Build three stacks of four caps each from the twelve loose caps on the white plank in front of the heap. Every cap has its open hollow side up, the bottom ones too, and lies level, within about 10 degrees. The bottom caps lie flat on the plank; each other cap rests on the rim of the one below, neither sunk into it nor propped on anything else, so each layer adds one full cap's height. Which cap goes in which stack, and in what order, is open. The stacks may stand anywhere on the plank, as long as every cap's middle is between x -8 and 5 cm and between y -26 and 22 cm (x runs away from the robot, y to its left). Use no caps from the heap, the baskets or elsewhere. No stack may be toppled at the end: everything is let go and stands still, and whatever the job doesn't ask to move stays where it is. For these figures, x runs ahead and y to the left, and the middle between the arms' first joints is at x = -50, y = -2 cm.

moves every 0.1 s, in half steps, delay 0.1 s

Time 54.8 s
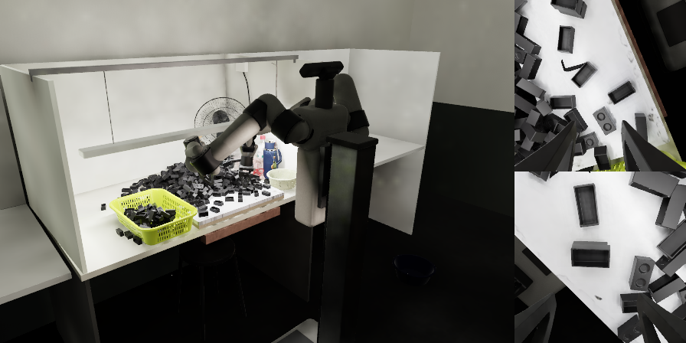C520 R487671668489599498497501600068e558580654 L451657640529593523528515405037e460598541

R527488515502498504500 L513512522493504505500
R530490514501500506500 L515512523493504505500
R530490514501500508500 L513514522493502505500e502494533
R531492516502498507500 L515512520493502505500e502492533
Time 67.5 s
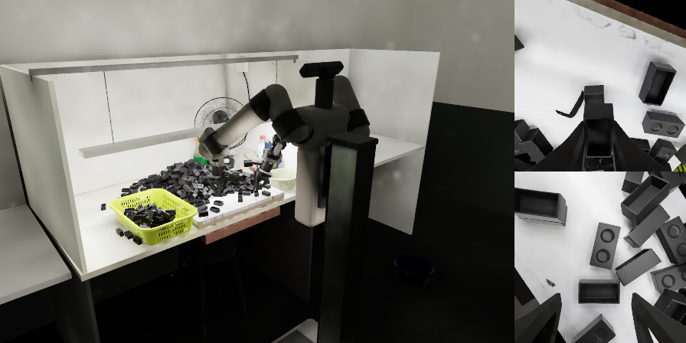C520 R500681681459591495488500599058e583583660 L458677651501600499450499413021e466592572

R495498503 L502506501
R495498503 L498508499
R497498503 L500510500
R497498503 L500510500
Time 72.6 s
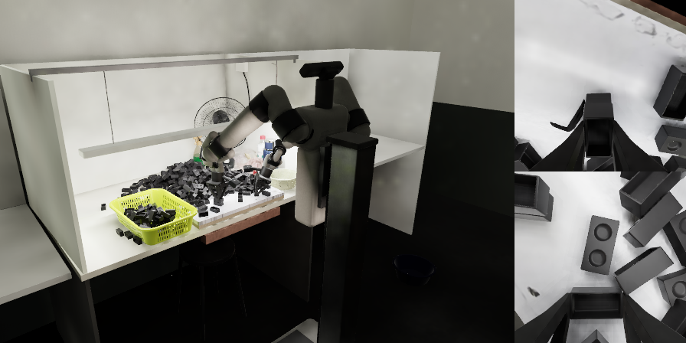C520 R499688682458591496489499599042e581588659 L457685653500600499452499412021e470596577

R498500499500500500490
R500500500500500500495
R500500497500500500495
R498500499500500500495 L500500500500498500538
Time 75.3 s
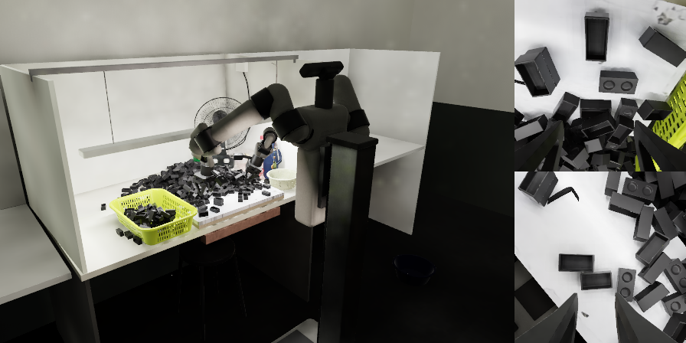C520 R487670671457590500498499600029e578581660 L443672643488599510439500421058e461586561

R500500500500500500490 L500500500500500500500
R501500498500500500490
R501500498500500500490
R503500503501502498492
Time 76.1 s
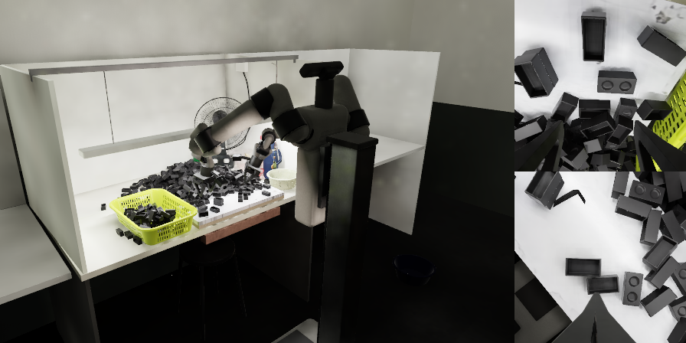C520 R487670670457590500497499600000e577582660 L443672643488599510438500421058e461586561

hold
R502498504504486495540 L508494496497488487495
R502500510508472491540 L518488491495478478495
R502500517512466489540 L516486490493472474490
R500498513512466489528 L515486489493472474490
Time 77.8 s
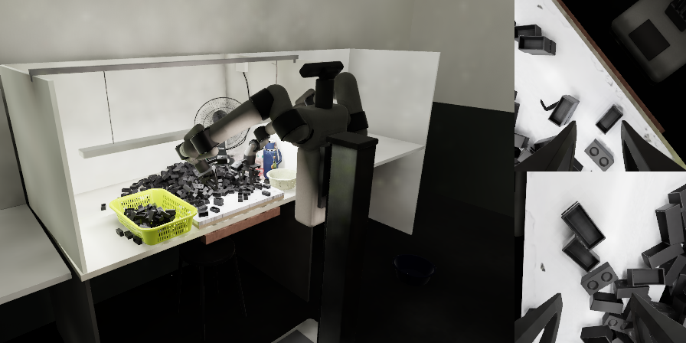C520 R488673678487599499419490558057e563571655 L458661638550586512508509401036e459585553

R501504511512466489500 L523488485493474471500
R501506508510466491500 L523490485492476472500
R501502506506478492500 L515496489494484482500
R502502507506482492500 L513494490497486485500
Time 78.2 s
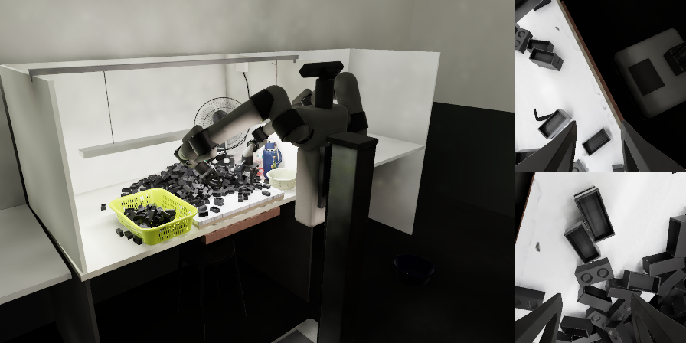C520 R488674680493600503408492538057e559571654 L461659636563576518527501404036e458585549

R502504507506476492500 L519490493497482479500
R502504507506476492500 L516492493495482481500
R503506505506480492500 L515496492496484483500
R503506503508480494500 L515494494497484485500
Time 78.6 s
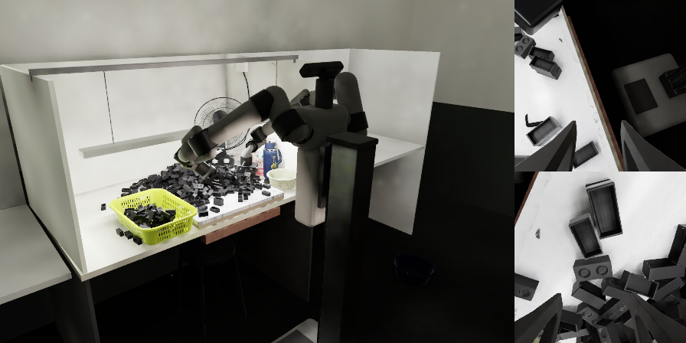C520 R488675681497600507403495523057e557571653 L464657635569568523537495407036e458585545

R503506503508482494500 L512494495497484485500
R502504504505482494500 L511496493497486485500
R501504506504490495500 L509498495497490487500
R502508504 L508500496498492493500
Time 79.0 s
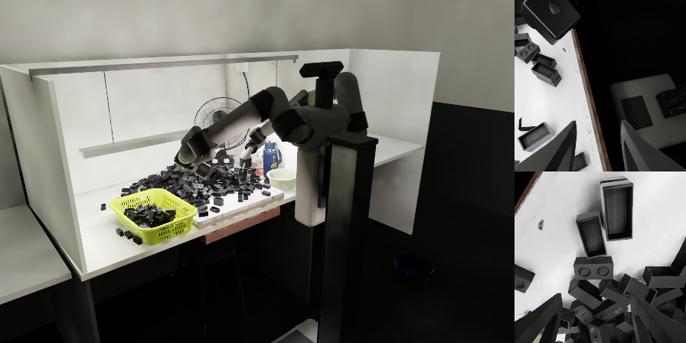C520 R487676681499599510401498511057e555572652 L466655634573562529544490411036e458585543

R503510503 L507498498498494493500
R504512501 L507496498498494493500
R504512501 L507498498498494493500
R504512501 L508498496498494493500
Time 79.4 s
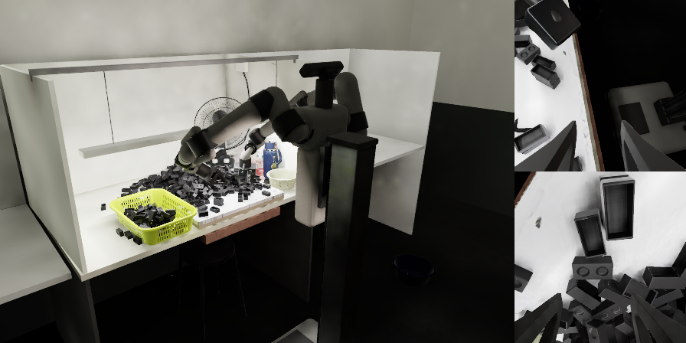C520 R487677682500599511401499511057e554572651 L467655634574560531547487413036e458584542

R503510503 L508498496498494493500
R503512503 L507500495498494493500
R502512501 L505500497501494493500
R500512500 L507500498499494492500
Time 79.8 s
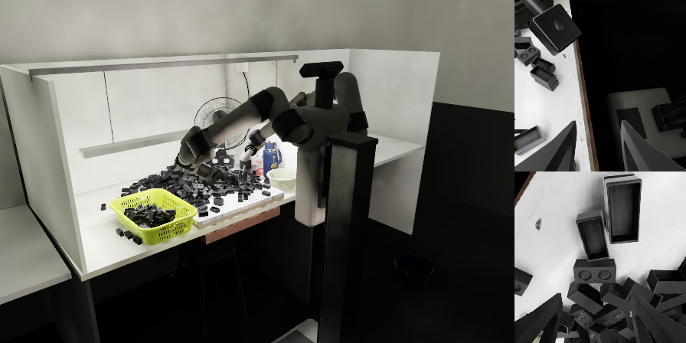C520 R488679682501599511401500511057e554574651 L467654633575557533549485414036e458584541

R499510502 L508498499498494493500
R499506502 L506496499498494496500
R497504500 L504498498
hold
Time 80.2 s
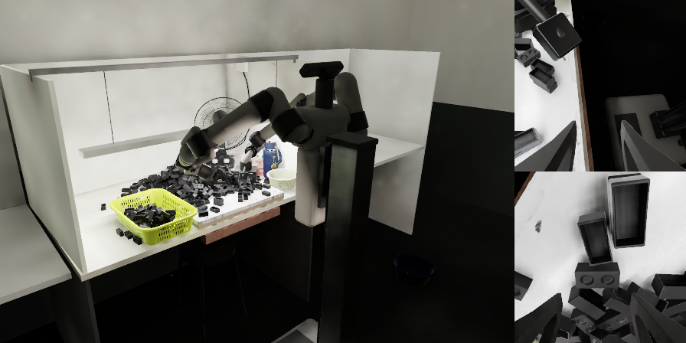C520 R488680682502599511401500511057e554575651 L468654633576555535552483416036e458584540

Re506504505
Re507504504 L504500501
hold
R506502499
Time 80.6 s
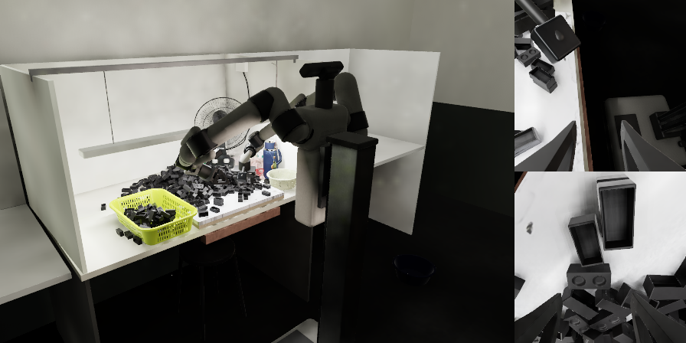C520 R486680681500599512401499510057e553575651 L468654633575555536552483416036e458584539

R504502501
R503502500
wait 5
R507514498
R511526499500498500500
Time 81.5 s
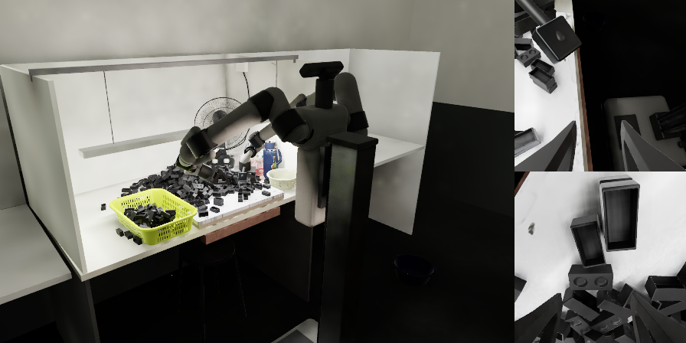C520 R487681681500599511401499510057e554576651 L469654633576555536552482417036e458584539

R508530499
R503518500
R500512503
R496512502
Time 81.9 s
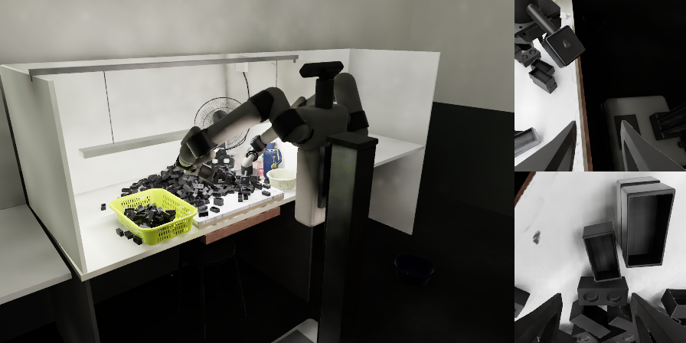C520 R490685681501599511401500510057e554579651 L469654633576555536552482417036e458584539

R497514503
R494512498
R491510498
R493510499
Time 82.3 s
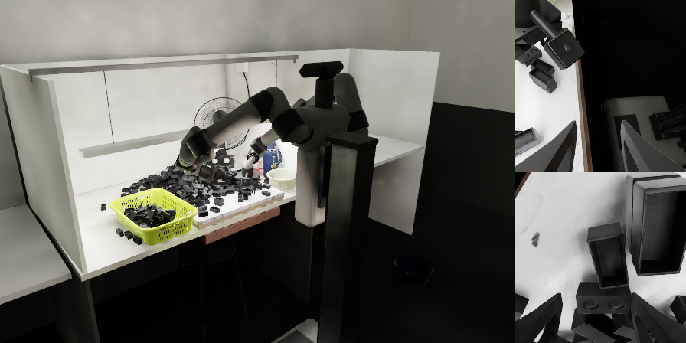C520 R491688682502599512401501510057e554580651 L469654633576555536552482417036e458584539

R491510498
R491506498
R490500499
R490496499
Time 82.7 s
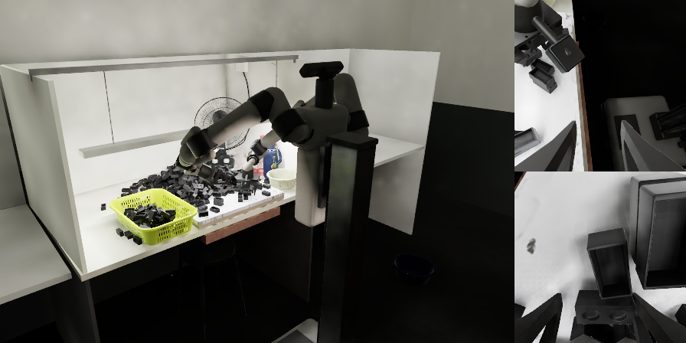C520 R491690682502599512401501510057e553582650 L469654633576555536552482417036e458584539

R490496499
R492498501
R492498501
R492496501
R490496499
R490496499
R490498499
R490498499
R493498499
R493498499
R493496499
R493496499
R493498502
R493498502
R493496499
R493496499
R493498502
R493498502
R493496499
R493498499
R493496502
R493496502
R493498499
R488494498499498504495
R485494496500498503495
R484492494500500503490
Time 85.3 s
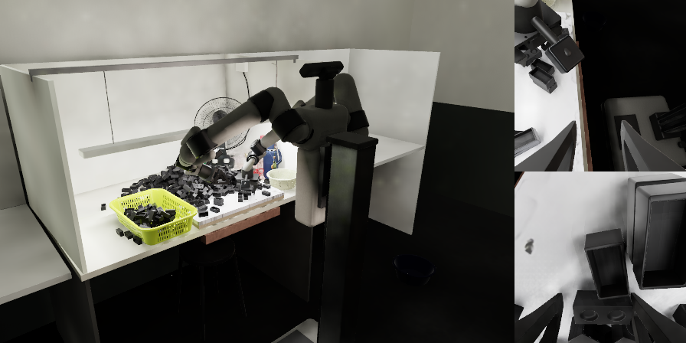C520 R490690681502599511400501510054e553582650 L469654633576555536552482417036e458584539

R484492494500500503490
R488492498500500503490
R493494499500500503490
R492494501500500503490
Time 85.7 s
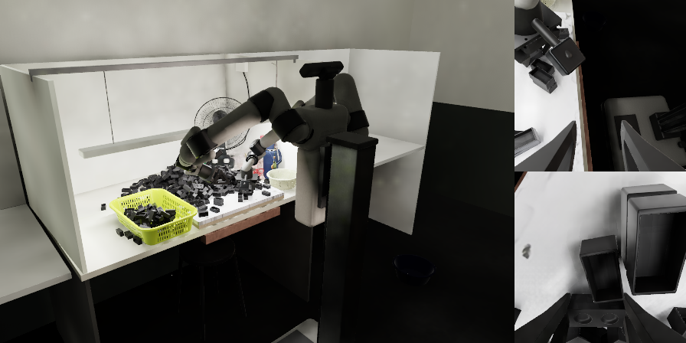C520 R489690681502599511400501509042e552582650 L469654633576555536552482417036e458584539

R492494501500500503490
R493496502499500502495
R494496501499500502495
R492494501500502503495
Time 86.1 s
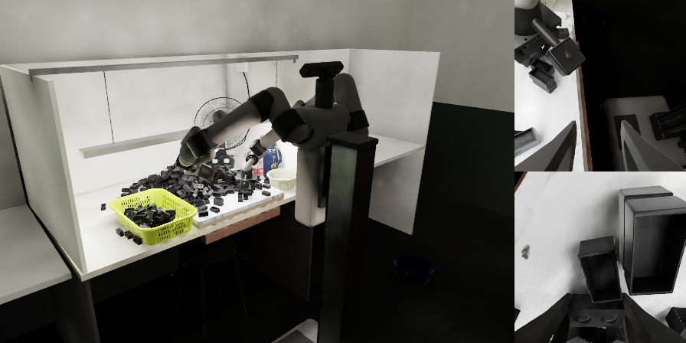C520 R489690680501599511400500509041e552582650 L469654633576555536552482417036e458584539

R494496501502500501505
R496496502
R494496501
R494496501
R494496501
R496496502
R496496502
R495496503
R496496502
R494496501
R494496501
R496496502
R496496502
R495496503
R496496502
R494496501
R494496501
R496496502
R494496501 L501494508503494487500
R495496503 L502488520506488474500
R498492506 L501492521506486468500
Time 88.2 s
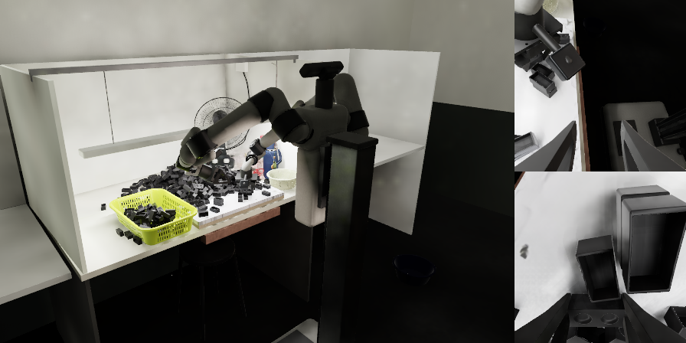C520 R489690680501599511400500509042e552582650 L469653634577550539554480418036e458585539

R501490506 L503490521507488467500
R499478507 L506490518506492474500
R496470502 L503494513504494483500
R501466506 L500492513504494485500
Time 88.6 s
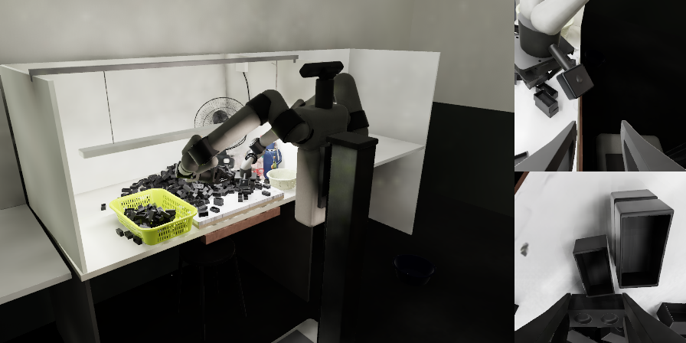C520 R488687680500599511400499508042e553580650 L470651638582533547556472422036e459591540

R502466507 L498492512504494485500
R501472506 L499494507503496487500
R500472503495500509500 L501494508504496485500
R501470498487498518500 L500492513505494481500
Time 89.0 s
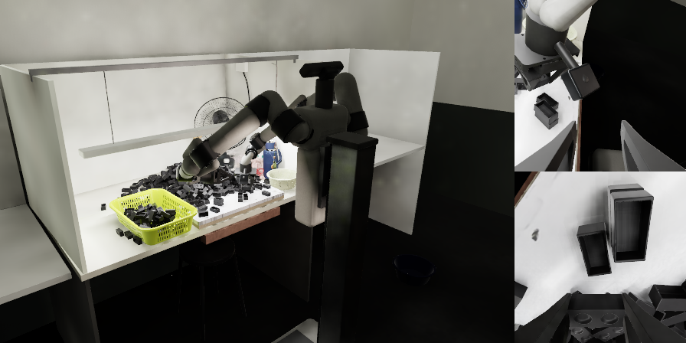C520 R488682680499599510400499507042e555576651 L470650640582524551557468424036e460594541

R502466504485498521500 L500492516505492478500
R502476507491500514500 L502496510503494487500
R493472499492500516500 L502494510503494487500
R491468490486496523500 L500490513504492483500
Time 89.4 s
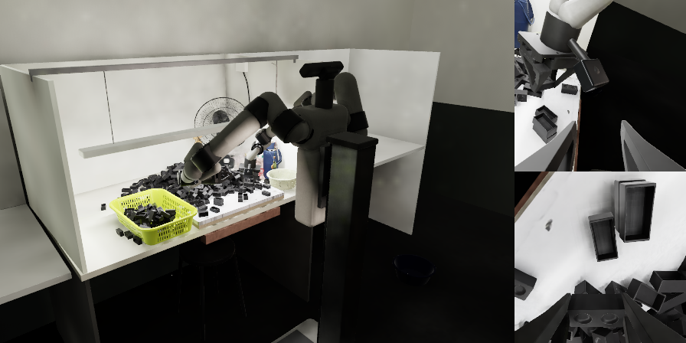C520 R490678681490599504401490507042e561573654 L471649642582513556557464426036e461597541

R491462490484496526500 L503492515505492478500
R498472506492500516500 L501498511504494485500
R499474504490500515500 L502498510503494487500
R491468490486496520500 L500492513504492483500
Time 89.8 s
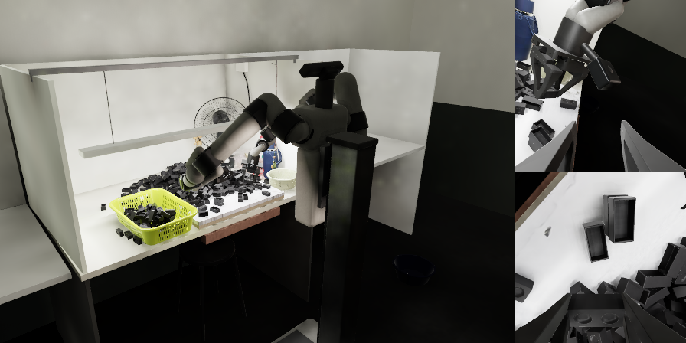C520 R490673680479598495402479505042e566571656 L472648644580502560556459428036e462600542

R489462485485496524500 L502492517505492478500
R497474495490500518500 L502496510504494485500
R498474499489500517500 L504498508503494487500
R493466489486496520500 L503494513504492483500
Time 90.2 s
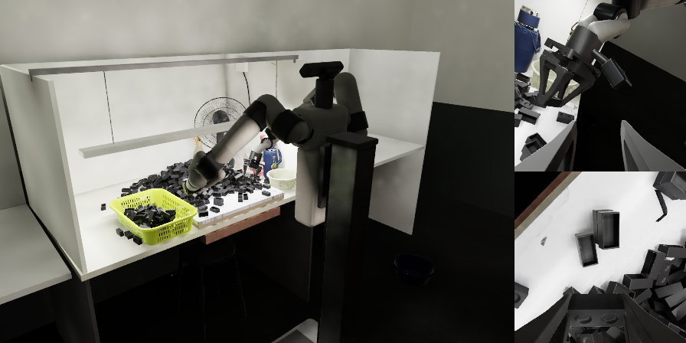C520 R490669678468594486405468504042e571570657 L473646647576492564554454430036e463604542

R492462488485498524500 L503494515504490480500
R498476493489500517500 L504496511503494487500
R498476493489500517500 L508496512502498494500
R493470486485498521500 L512490517
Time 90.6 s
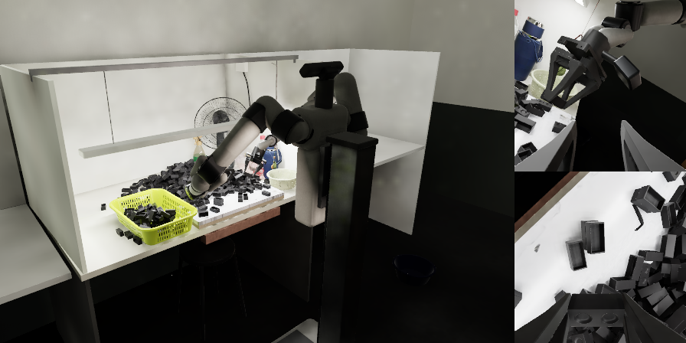C520 R490663676458588478409458505042e574569658 L473647648572483567553450431036e465607542

R495466488484496523500 L515488523
R497478495490498515500 L510490516
R498480493490500515500 L506494508
R496472489488498521500 L502498504
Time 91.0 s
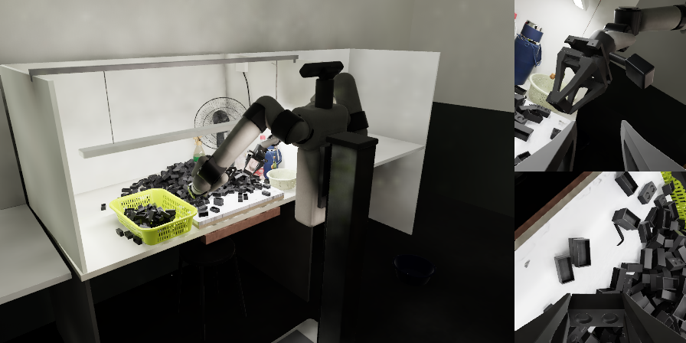C520 R489659673449580469415448506042e577570659 L475645651571482568552450431036e465607543

R498468490485498524500 L500498503
R498478496490498515500
R498480493490498515500 L500498503
R498472490489498519500 L500498503
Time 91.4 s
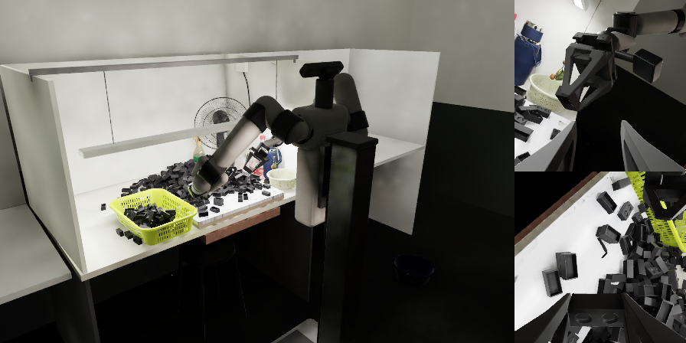C520 R489654670441570461422439509042e579571659 L475645651571482568552450431036e465607543

R499470492485498521500 L500498503
R501482496490498515500
R498482493490498515500
R497476487487498518500
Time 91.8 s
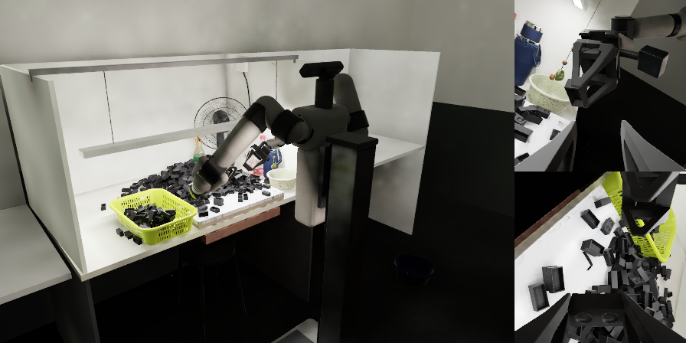C520 R489650667434560454429431512042e581573660 L476645651572482567552450431036e465608543

R496472489486498523500
R499482494491500514500
R495486493490500512500
R492480491489498517500
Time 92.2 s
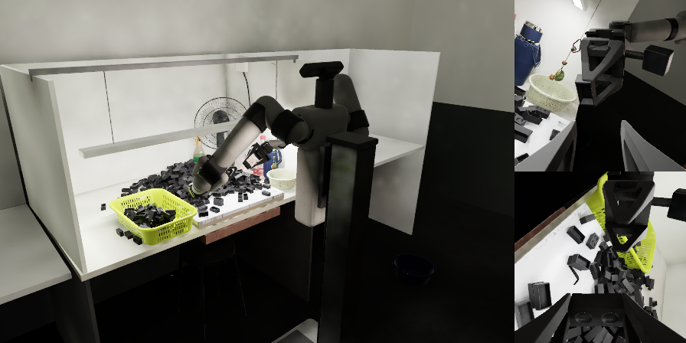C520 R489646664429549449436425516042e581576660 L476645651572482567552450431036e465608543

R490482487487498518500
R493486486490498515500
R492488491494498511500
R489490491494500511500e500520500
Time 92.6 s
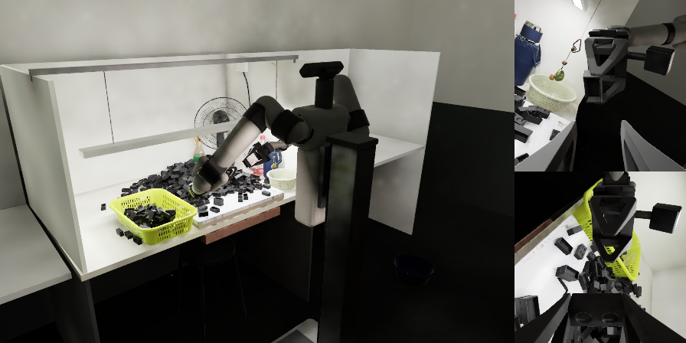C520 R488643662426539445443420520042e582580660 L476645651572482567552450431036e465608543

R486490491491500514500e498526499
R489496488490498512500
R490496487491498511500
R486492491494500511500
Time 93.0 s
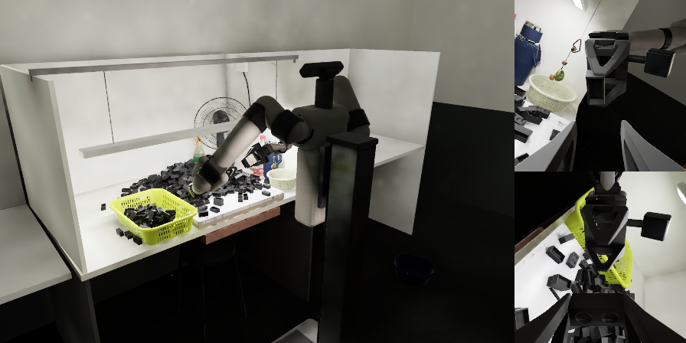C520 R487643660425531442448418523042e581584660 L476645651572482567552450431036e465608543

R489492494494498511500
R489494494492498509500
R491496495494500508500
R494496495
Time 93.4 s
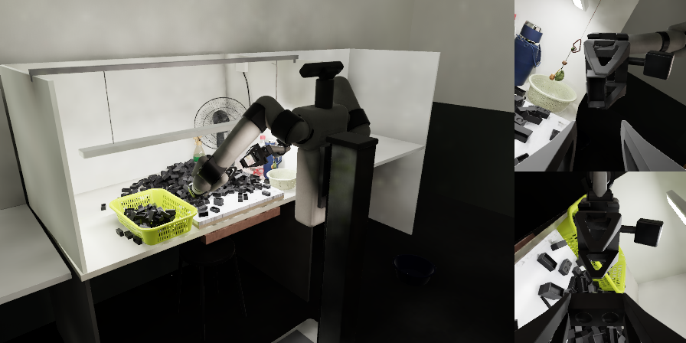C520 R485642659424525440452416525042e579587659 L476645651572482567552450431036e465608543

R491494498
R490494497
R488496495e506512499
R488496495e506512499
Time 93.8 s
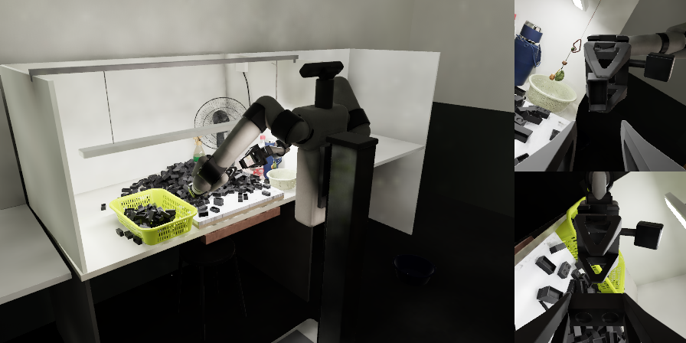C520 R484642658424524440453415526042e579588659 L476645651572482567552450431036e465608543

R491500492
R491502495
R491500495
R491500495
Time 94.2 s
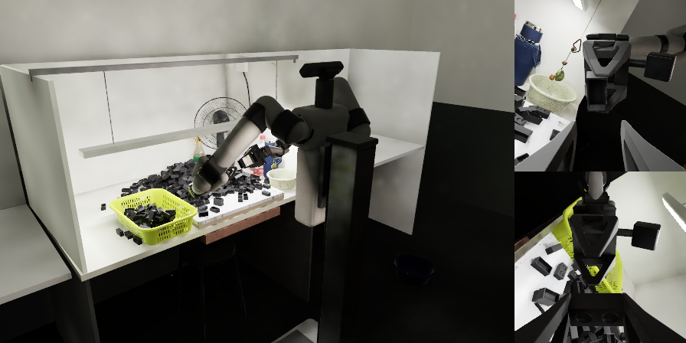C520 R483642658423523440454415526042e579589659 L476645651572482567552450431036e465608543

R493500496
R493500496
R496500499
hold
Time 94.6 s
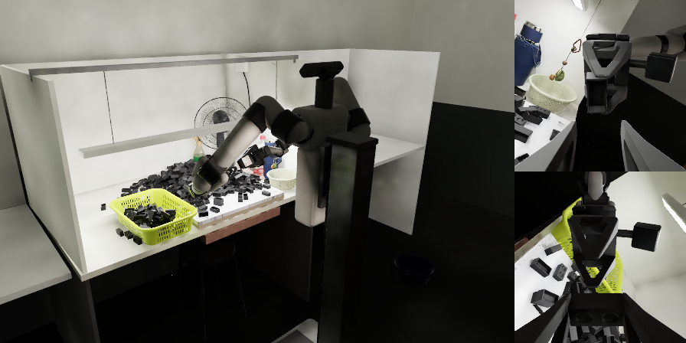C520 R482642657423523440454415526042e579589659 L476645651572482567552450431036e465608543

hold
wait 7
L504496508
L508492515
L510490519
